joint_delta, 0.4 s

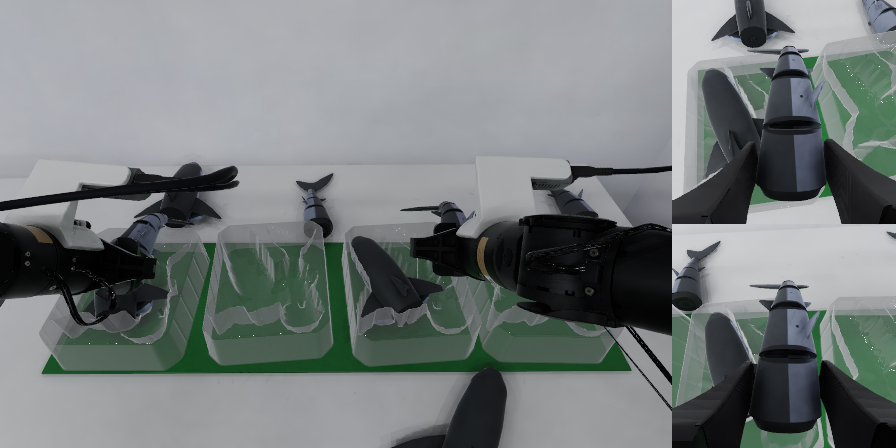R joints 43 86 -51 -56 35 85, 339 -125 145, 72 1 -70, -2 -100 -4, 44. L joints -5 68 -42 -7 29 4, 309 263 149, 63 -8 -78, -11 -99 1, 45. Camera 7 26 507, 72 -1 -70, -1 -100 0

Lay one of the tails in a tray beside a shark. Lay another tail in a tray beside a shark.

R512507530434492568486 L472519533574422411484
